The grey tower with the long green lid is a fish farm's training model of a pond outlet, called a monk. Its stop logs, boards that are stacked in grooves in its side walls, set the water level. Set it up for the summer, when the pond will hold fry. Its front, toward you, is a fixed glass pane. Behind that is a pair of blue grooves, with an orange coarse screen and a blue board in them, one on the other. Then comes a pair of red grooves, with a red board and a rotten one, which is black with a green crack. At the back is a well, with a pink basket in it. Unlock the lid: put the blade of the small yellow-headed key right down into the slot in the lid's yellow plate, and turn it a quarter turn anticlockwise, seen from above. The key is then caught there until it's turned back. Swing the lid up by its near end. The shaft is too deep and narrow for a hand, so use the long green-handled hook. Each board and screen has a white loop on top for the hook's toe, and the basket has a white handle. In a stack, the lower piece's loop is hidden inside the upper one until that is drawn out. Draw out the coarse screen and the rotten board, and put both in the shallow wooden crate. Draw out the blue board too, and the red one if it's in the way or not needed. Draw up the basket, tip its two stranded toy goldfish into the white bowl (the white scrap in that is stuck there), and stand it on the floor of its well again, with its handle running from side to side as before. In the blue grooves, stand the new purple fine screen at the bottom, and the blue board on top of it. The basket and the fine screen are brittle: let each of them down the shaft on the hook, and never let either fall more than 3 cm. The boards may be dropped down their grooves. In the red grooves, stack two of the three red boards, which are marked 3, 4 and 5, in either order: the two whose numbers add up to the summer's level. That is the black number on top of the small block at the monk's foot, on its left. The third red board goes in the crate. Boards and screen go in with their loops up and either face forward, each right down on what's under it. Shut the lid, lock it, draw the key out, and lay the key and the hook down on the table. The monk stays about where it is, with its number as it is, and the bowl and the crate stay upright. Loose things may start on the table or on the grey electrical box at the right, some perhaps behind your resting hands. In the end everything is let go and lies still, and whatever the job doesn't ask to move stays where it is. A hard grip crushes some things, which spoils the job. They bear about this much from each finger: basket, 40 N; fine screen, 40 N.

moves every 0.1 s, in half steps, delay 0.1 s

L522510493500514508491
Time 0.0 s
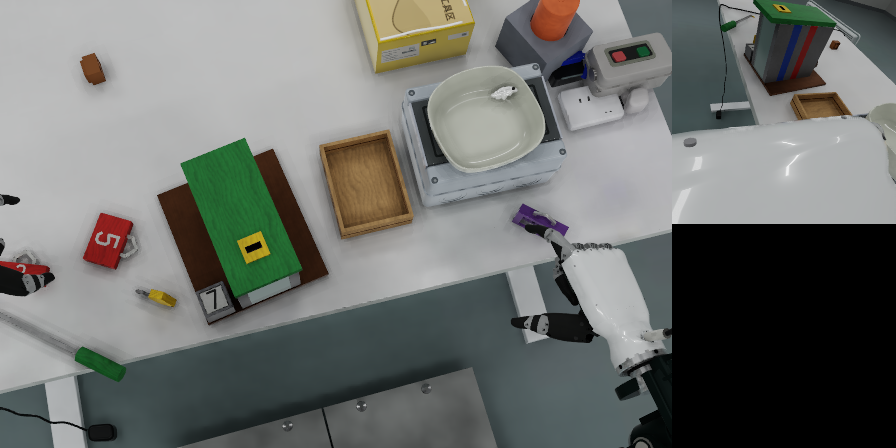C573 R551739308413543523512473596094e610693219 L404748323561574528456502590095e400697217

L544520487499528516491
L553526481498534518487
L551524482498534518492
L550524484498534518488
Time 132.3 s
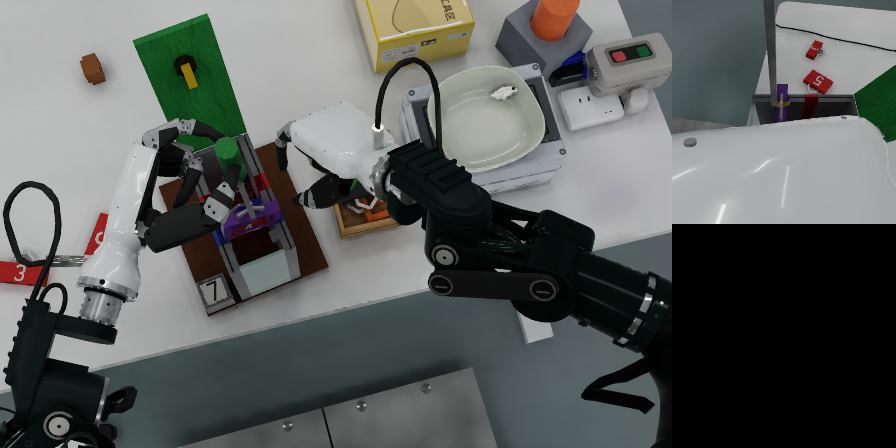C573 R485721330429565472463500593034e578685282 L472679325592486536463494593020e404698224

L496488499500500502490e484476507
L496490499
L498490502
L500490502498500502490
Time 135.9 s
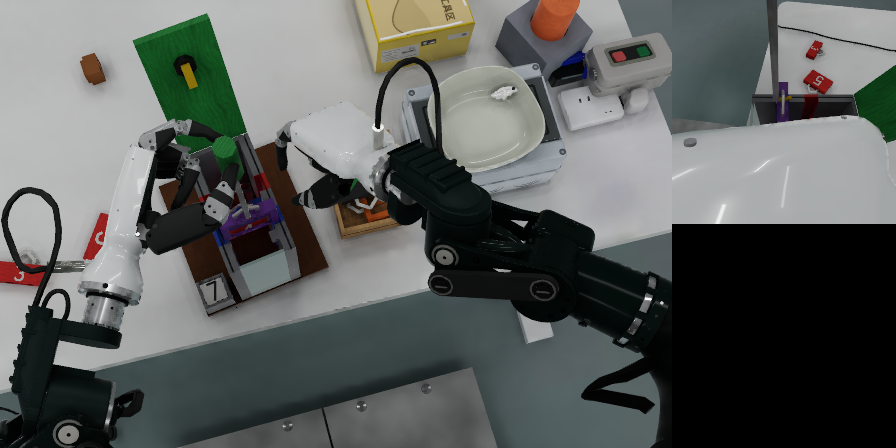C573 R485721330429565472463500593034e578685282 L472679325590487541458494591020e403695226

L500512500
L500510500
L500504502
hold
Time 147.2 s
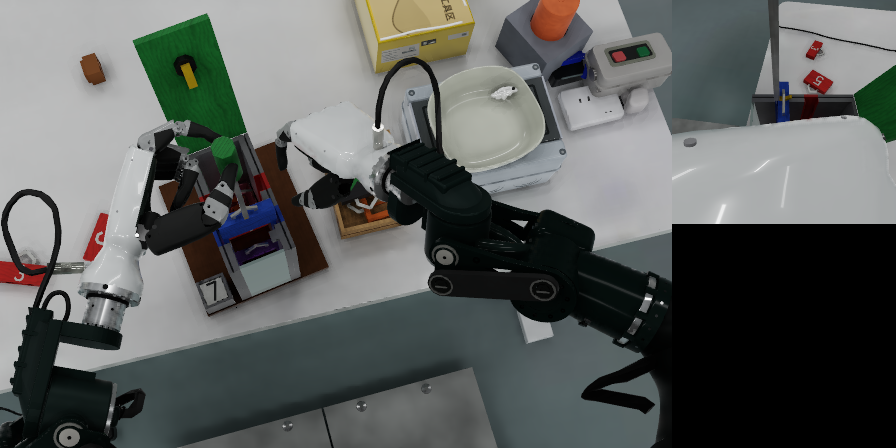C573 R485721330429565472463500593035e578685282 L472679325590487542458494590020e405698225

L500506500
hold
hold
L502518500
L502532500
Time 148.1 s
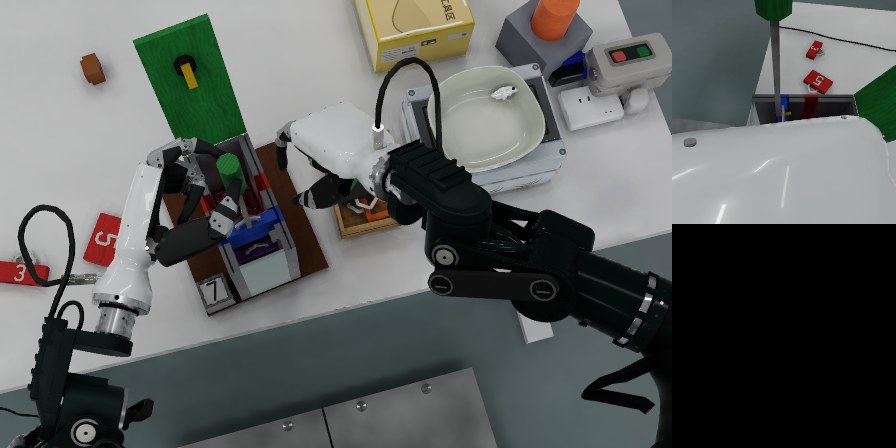C573 R485721330429565472463500593035e578685282 L471691325590487542457494590020e407703221

L500562500e526536477
L500554500
L500540500
L502536498
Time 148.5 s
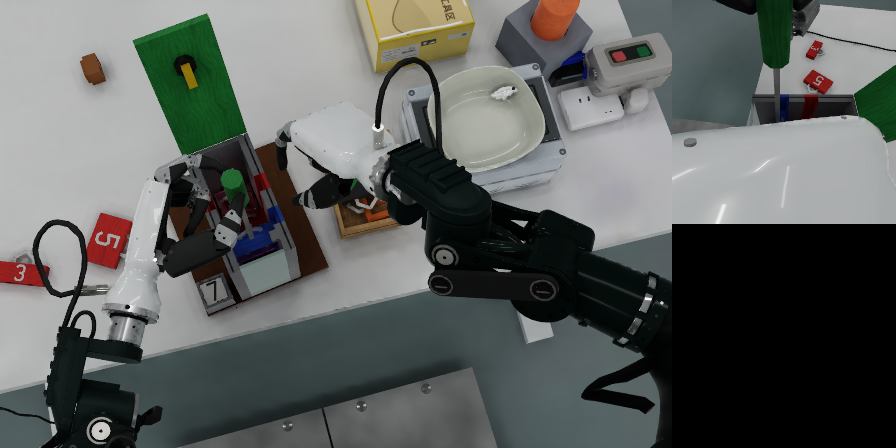C573 R485721330429565472463500593035e578685282 L471700325590487542457494590020e410707217

L500540498
L500532498
L502518500
L502508500e509508496
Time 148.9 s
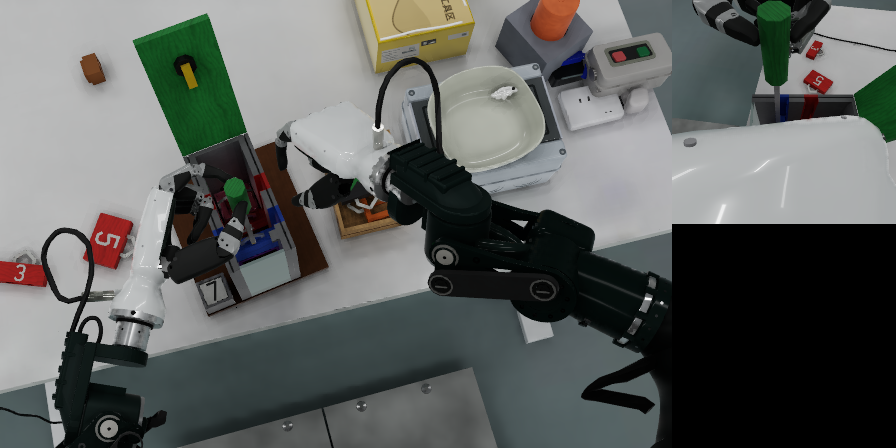C573 R485721330429565472463500593035e578685282 L471706325590487542457494590020e411709216

L507502487
L509502475
L509502475
L506504483
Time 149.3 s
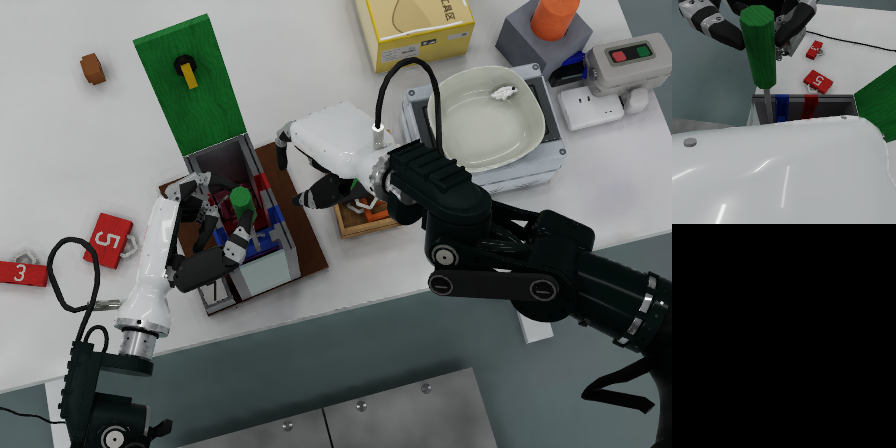C573 R485721330429565472463500593035e578685282 L473706322590487542457494590020e412710214

L502490492
L501478496e505504497
L498448500e501498506
L500426500
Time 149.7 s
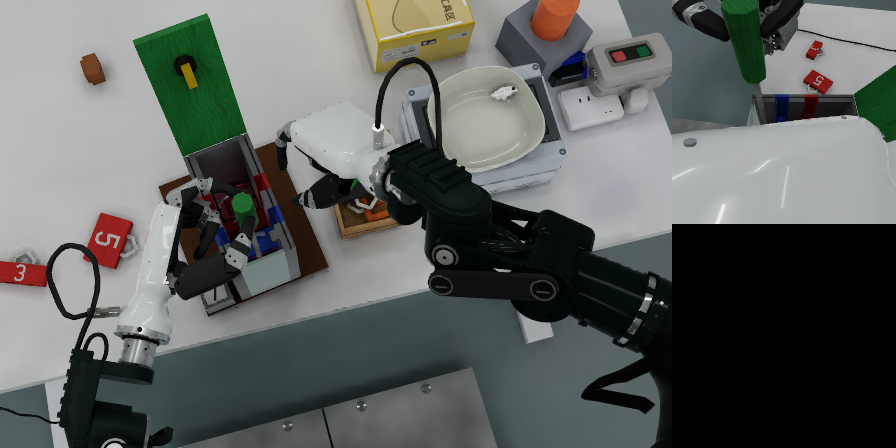C573 R485721330429565472463500593035e578685282 L473703320590488542457495590020e412710213

L500410500
L498406502
L500442500
L500476500
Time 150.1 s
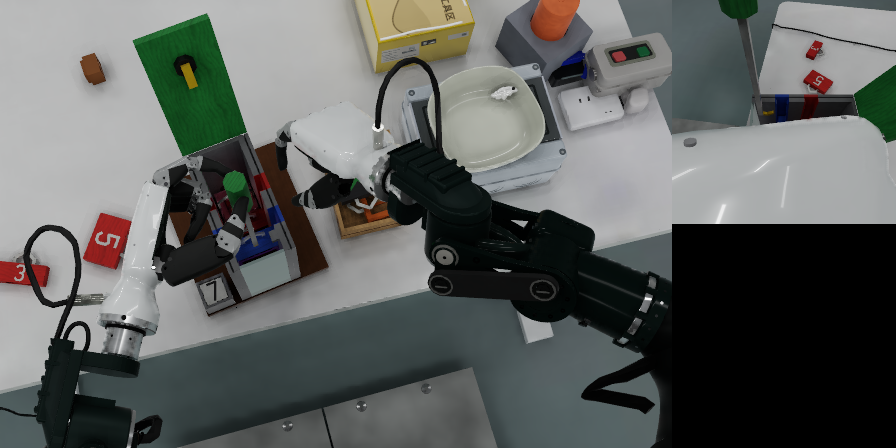C573 R485721330429565472463500593035e578685282 L473688320590487542457495590020e410707218

hold
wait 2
R495510505497504512509 L488500528
R492518510492508525509 L475500556
R496526507491506523506 L475496556
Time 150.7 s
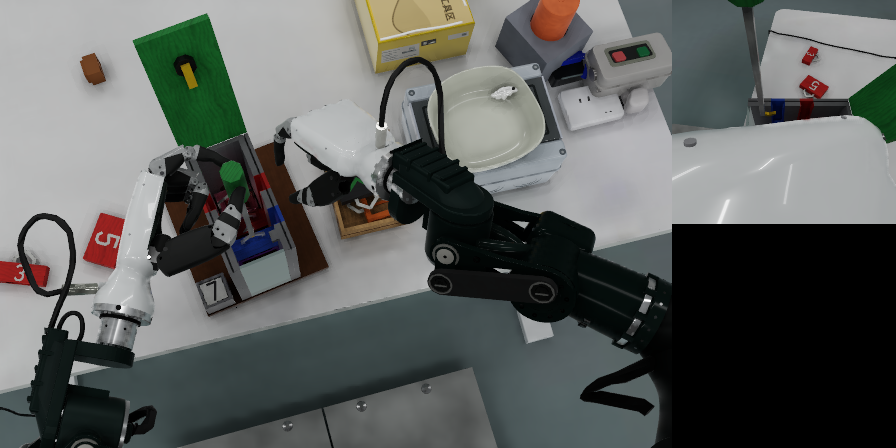C573 R484721331425560473465498593039e578686281 L472687324590487542457495590020e409706220

R495528505491508521511 L478496555
R492526508491510525510 L474496562
R493526505491508523506 L476496554
R492528507491508525511 L489524532
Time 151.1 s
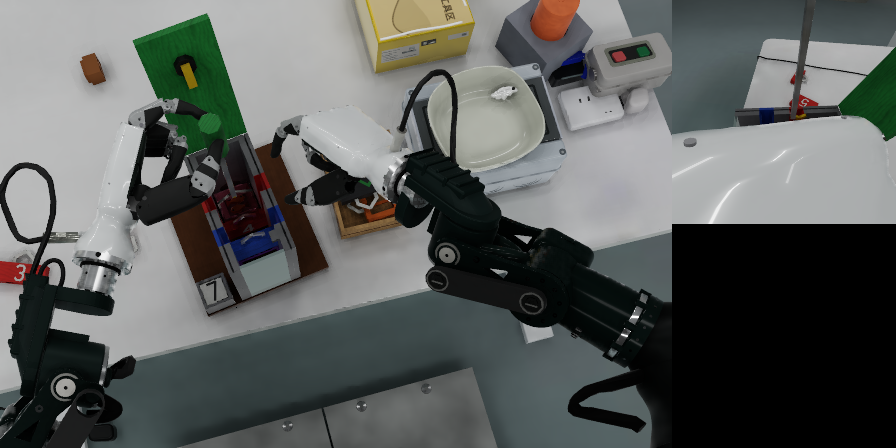C573 R483725333414545475470497595048e577692277 L466687335590488542457495590020e411704226

R490530508491510531511 L496556518
R493526505492508519506 L500554508
R494524501492506517510 L502556502
R490518506493506523510 L502564500
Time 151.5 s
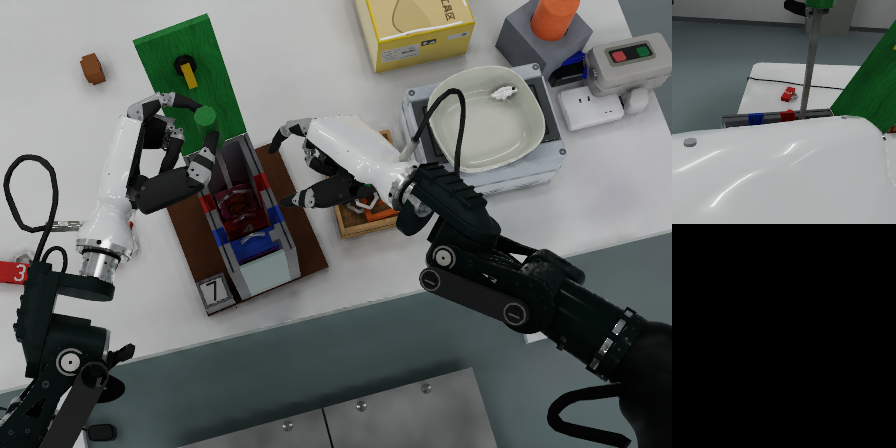C573 R481729335407529478476497597057e574697274 L465694339590487542457494590020e413705227

R492528507491508523507 L502578498
R494518501493506513500 L502578498
R497508497 L504578499
R498502498 L504578499
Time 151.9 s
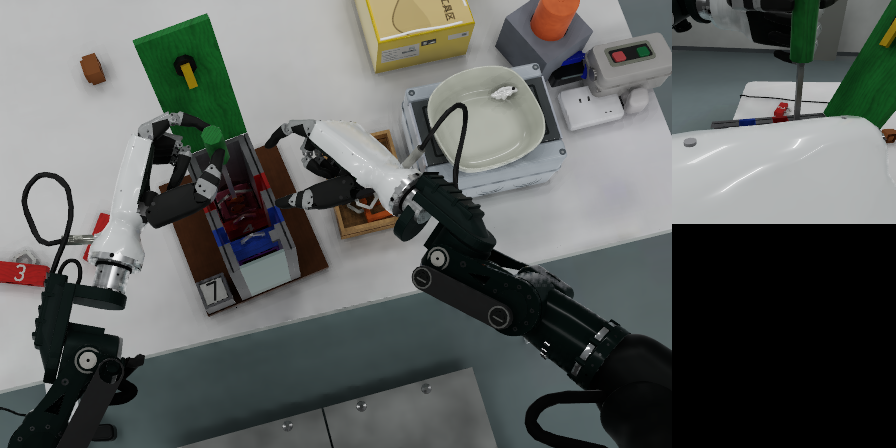C573 R480732336403517481480498598063e571701271 L465708339590487542457493590020e416709225

L504558499
L504542499
Re503494507 L505520497
Re503494507 L505510497
